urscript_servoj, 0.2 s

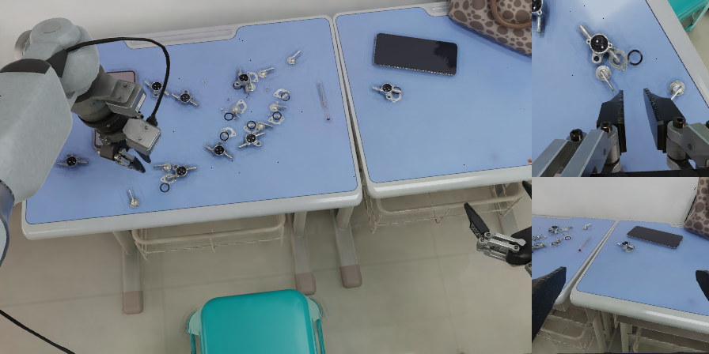R joints -101 63 72 133 41 -31 -25, 417 -335 164, 93 24 -29, 24 -97 -4, 100. L joints -47 -67 109 -56 -47 -18 72, 590 200 59, -10 -17 -98, -86 51 0, 16. Camera 103 58 1095, 39 -6 -92, -14 -99 0
servoj([-1.7606, 1.1049, 1.2598, 2.3128, 0.7214, -0.5457, -0.4328]) # right
rq_move(0) # right
servoj([-0.8237, -1.1648, 1.9042, -0.9750, -0.8246, -0.3079, 1.2522]) # left
rq_move(214) # left

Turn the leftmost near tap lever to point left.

servoj([-0.8811, -1.1590, 1.9294, -1.0733, -0.7187, -0.3724, 1.2068]) # left
rq_move(211) # left
